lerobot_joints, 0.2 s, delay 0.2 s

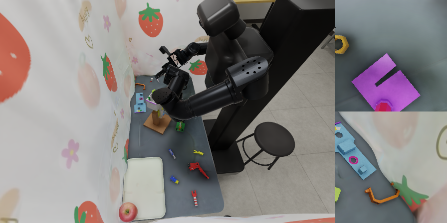R joints 43 -24 -7 -142 -78 25 -49, 307 -253 185, 71 0 -71, -46 -77 -45, 38. L joints -62 2 -107 -108 42 81 -17, 203 -69 77, -6 -4 -100, -91 41 3, 51. Camera 323 575 956, -5 -56 -83, -100 10 0
{"right_j1.pos": 43.2, "right_j2.pos": -23.9, "right_j3.pos": -6.9, "right_j4.pos": -142.0, "right_j5.pos": -78.2, "right_j6.pos": 24.7, "right_j7.pos": -48.5, "right_grip.pos": 35, "left_j1.pos": -61.7, "left_j2.pos": 2.0, "left_j3.pos": -106.8, "left_j4.pos": -107.5, "left_j5.pos": 42.0, "left_j6.pos": 80.5, "left_j7.pos": -17.0, "left_grip.pos": 48}

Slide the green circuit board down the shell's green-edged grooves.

{"right_j1.pos": 43.2, "right_j2.pos": -23.9, "right_j3.pos": -6.9, "right_j4.pos": -142.0, "right_j5.pos": -78.2, "right_j6.pos": 24.7, "right_j7.pos": -48.5, "right_grip.pos": 36, "left_j1.pos": -61.2, "left_j2.pos": 0.6, "left_j3.pos": -110.3, "left_j4.pos": -105.6, "left_j5.pos": 31.1, "left_j6.pos": 79.4, "left_j7.pos": -24.9, "left_grip.pos": 47}
